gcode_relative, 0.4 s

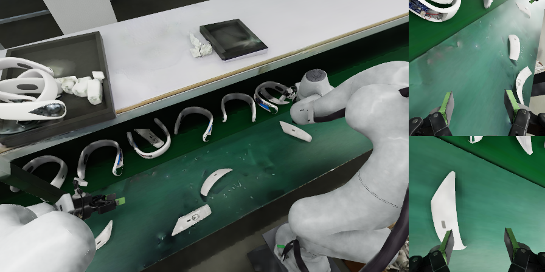R 462 -649 87, 4 -29 -96, 41 -87 28, 77. L 440 295 115, 12 -83 -55, -65 -48 59, 77. Camera 84 86 952, 48 -23 -85, -43 -90 0

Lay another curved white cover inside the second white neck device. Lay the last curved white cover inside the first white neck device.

T1 G91 G1 X-18.2 Y6.5 Z-3.7 A-1.5 B4.4 C-0.5 S76.8
T2 G91 G1 X-23.2 Y39.4 Z-5.7 A5.6 B-3.9 C-4.3 S77.1
